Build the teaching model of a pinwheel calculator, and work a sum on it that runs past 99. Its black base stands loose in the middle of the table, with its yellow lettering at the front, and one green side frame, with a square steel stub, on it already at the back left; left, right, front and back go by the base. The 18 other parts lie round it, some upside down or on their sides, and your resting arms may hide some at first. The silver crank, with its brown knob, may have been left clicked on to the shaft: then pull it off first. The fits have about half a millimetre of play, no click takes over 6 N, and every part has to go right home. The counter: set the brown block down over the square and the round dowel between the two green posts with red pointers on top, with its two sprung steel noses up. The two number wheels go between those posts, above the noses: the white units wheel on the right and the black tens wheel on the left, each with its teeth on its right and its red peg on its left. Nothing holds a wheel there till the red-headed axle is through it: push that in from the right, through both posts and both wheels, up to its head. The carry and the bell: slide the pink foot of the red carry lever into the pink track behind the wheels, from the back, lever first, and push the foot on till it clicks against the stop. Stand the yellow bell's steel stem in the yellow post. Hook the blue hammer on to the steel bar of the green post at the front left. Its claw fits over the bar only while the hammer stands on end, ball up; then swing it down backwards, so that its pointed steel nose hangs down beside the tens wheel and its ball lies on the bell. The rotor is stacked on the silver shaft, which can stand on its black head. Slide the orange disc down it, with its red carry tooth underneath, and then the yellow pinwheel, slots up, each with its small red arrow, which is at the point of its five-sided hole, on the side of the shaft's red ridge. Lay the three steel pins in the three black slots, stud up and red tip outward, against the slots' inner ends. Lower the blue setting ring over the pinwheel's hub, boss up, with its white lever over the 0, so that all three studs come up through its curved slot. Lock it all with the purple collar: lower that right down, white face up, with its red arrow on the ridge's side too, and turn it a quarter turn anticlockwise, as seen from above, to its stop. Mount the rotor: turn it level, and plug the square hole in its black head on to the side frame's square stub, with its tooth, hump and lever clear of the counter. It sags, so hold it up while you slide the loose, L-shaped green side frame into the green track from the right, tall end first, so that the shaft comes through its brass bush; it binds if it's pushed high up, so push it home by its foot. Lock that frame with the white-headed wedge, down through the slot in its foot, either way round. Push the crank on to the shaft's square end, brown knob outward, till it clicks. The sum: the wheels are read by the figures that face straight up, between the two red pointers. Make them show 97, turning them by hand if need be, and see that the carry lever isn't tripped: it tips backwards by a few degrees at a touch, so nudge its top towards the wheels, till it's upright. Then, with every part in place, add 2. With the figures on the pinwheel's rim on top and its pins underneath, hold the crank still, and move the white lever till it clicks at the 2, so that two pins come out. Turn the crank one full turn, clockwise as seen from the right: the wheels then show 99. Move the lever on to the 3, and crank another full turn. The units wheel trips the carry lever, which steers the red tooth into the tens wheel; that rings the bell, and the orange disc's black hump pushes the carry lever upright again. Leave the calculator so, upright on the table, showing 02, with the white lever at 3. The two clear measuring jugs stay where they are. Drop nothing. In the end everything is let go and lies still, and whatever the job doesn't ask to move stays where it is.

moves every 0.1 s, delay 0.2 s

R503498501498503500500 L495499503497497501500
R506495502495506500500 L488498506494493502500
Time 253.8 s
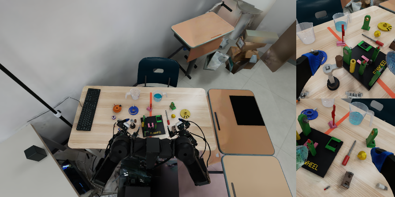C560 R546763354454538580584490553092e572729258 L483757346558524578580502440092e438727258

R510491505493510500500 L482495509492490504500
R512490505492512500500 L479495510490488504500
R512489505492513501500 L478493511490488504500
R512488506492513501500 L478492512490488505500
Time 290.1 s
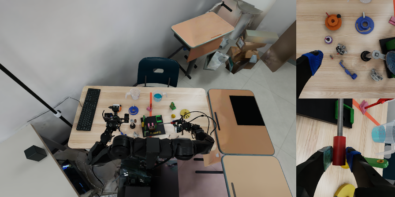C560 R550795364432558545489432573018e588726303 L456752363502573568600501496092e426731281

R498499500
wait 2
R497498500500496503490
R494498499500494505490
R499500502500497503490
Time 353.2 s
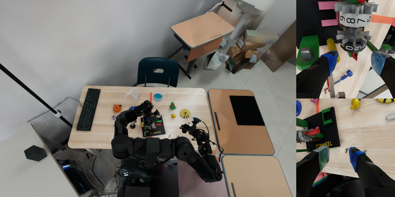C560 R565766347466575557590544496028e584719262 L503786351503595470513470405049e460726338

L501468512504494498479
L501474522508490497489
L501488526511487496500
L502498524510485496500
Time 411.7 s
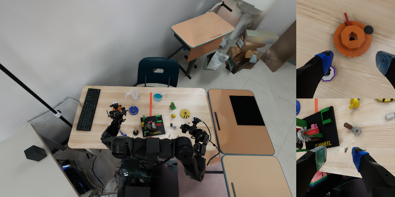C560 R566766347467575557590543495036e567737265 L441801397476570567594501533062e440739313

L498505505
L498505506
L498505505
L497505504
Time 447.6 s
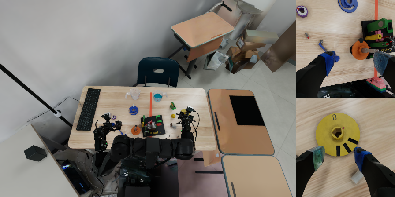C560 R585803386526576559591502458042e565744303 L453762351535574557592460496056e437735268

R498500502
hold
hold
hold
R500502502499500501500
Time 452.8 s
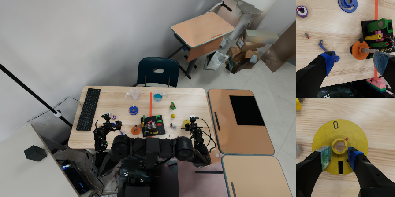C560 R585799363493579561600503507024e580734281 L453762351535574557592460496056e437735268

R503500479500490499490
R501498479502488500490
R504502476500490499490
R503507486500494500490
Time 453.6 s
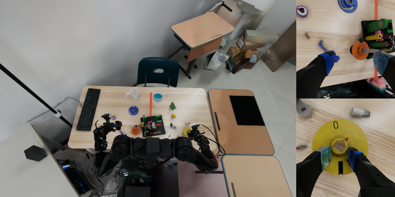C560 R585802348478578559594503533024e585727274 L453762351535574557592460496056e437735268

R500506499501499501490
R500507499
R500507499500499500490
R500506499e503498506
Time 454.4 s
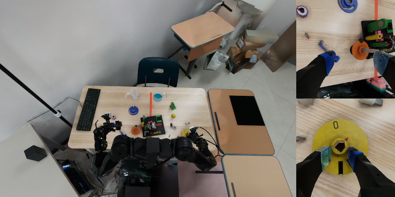C560 R583808345475578557593504536024e585729277 L453762351535574557592460496056e437735268

R503498502
R503498502
R502499501
hold
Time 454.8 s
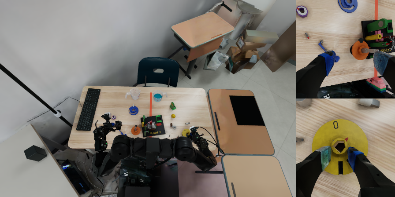C560 R584808346475578557593503536024e585729277 L453762351535574557592460496056e437735268

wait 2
R501503500
R501506500
R500508500499499500490
R498509500
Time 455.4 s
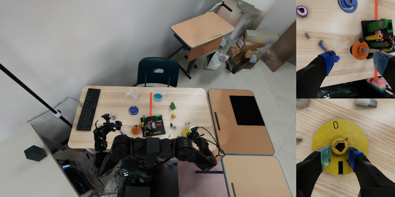C560 R585808346476578558594503535024e585729277 L453762351535574557592460496056e437735268

R497507500499499500490
R497504500
R497502500
R497502499
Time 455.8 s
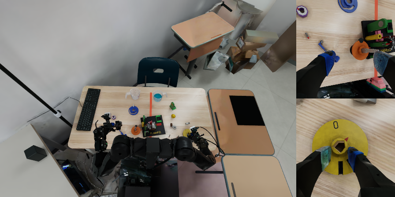C560 R586810346477578557593502536024e584730279 L453762351535574557592460496056e437735268

R497502499
R497501499
R498501500
hold
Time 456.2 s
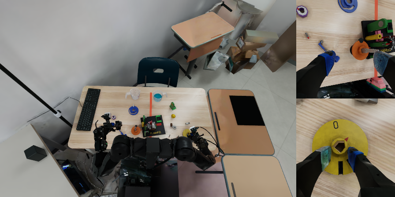C560 R586811346476579557593502536024e584731279 L453762351535574557592460496056e437735268

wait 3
R500500500499500500514
R500500499499500500512
R500499500500500500509
hold
hold
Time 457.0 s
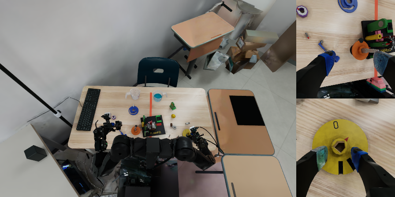C560 R585811346476579557593502536034e584730279 L453762351535574557592460496056e437735268

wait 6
R504489492500499500507
R507479484500498500507
R508481488500490497500
R503487497500483496500
R501492503499480496500
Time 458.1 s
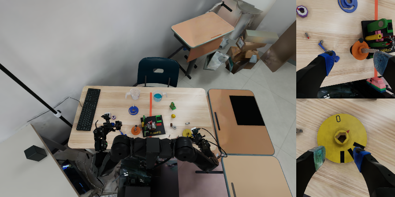C560 R586807342475579556593503537040e586727276 L453762351535574557592460496056e437735268

R501496504498480496500
R503498504498481495500e509492521
R503499504499482495500e508492522
R503499503498481495500
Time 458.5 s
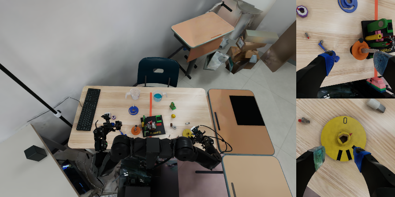C560 R586804342465582546578499562041e590723281 L453762351535574557592460496056e437735268

R503499502498481496500
R504498504498481496500
R504498504498482495500
R503498505499482496500
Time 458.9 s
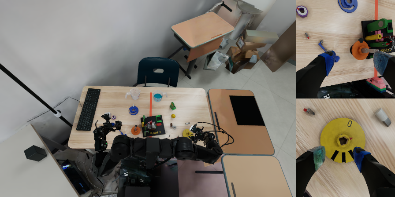C560 R586803343459584535560496580041e592721288 L453762351535574557592460496056e437735268

R502498503498482496500e501495522
R503499503497482496500e501494522
R503498503498481495500
R505498505499482495500
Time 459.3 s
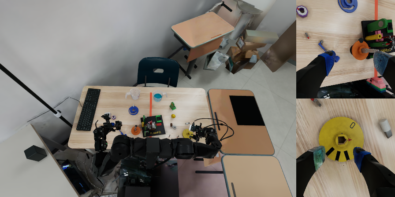C560 R586803344457588521537496593041e592721295 L453762351535574557592460496056e437735268

R499499504499481497500
R501499504498481496500
R502499504498481496500
R500498505499482497500
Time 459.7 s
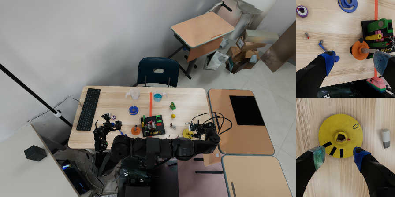C560 R587802345460591504505497600041e591720303 L453762351535574557592460496056e437735268

R501498504498482496500
R501498504498481496500
R500498505498481496500
R500499503499489498500
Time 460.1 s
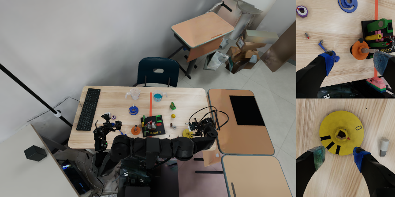C560 R588802345466594492478501598041e589719310 L453762351535574557592460496056e437735268

R500500501500497500500
R502500499
hold
hold
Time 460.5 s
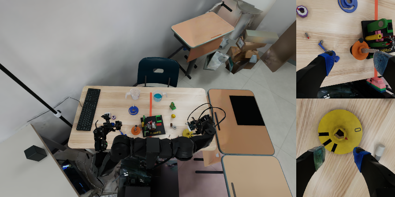C560 R587802347469594487466502594041e588719313 L453762351535574557592460496056e437735268

hold
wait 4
R499503500
R498506499
R497507499500499500500
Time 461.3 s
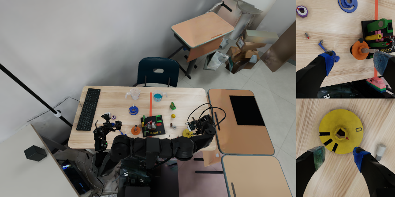C560 R588802346469594486466502594041e588719313 L453762351535574557592460496056e437735268

R498508497
R499508497
R499508497
R499508498
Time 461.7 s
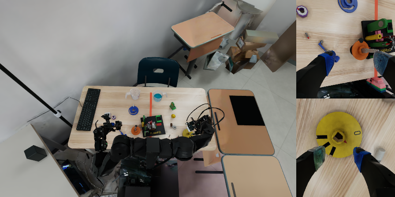C560 R586803347469594487465502594041e586721314 L453762351535574557592460496056e437735268

R499508498500499499500
R499508498
R499508497e493510499
R499509497e493510499
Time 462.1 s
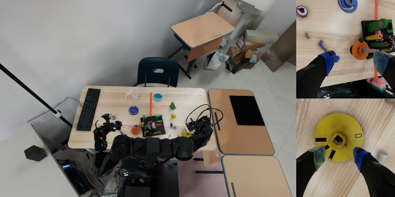C560 R585806346469594486464502593041e584723315 L453762351535574557592460496056e437735268

R496506499
R497506499
R499507498
R498508497
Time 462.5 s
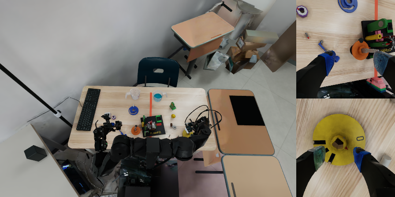C560 R585809346470594486463502593041e583725315 L453762351535574557592460496056e437735268

R499507497
R500504498
hold
hold
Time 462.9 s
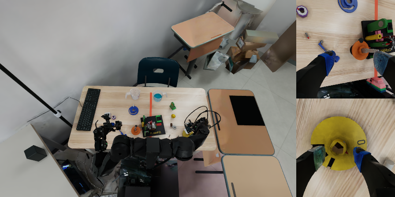C560 R584812345470594486463502593041e580727316 L453762351535574557592460496056e437735268

hold
hold
R500500500500500500460
R500500500500500500460
R500500500500500500474
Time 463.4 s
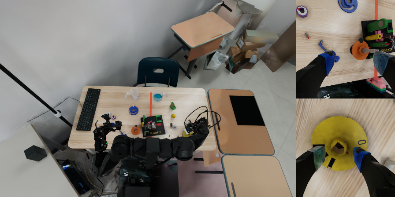C560 R584812345470594486464502593033e580727316 L453762351535574557592460496056e437735268

R500500500500500500477
R500500500500500500477
R500500500500500500477
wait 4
R498488503501501500490
R497476507503502501490
R493477521510504502490
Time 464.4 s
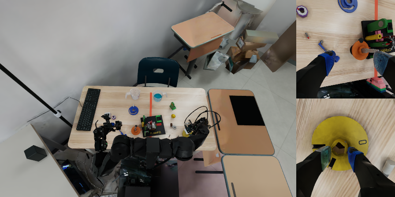C560 R584811345470594486464503593024e581727315 L453762351535574557592460496056e437735268

R488486532514507502490
R489493521509505502490
R491492522510506502490
R493489528513509502490
